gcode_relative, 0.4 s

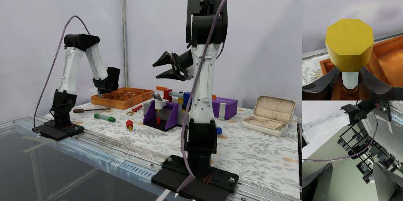R 228 -38 254, -13 85 -51, -40 -51 -76, 54. L 381 478 90, 32 94 -9, 95 -32 1, 21. Camera -482 -471 350, 81 53 -26, 55 -84 -1

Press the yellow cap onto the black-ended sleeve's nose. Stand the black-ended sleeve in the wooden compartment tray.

T1 G91 G1 X0.0 Y0.0 Z0.0 A0.0 B0.0 C0.0 S54.4
T2 G91 G1 X0.1 Y-0.1 Z0.2 A0.0 B0.0 C0.0 S0.0
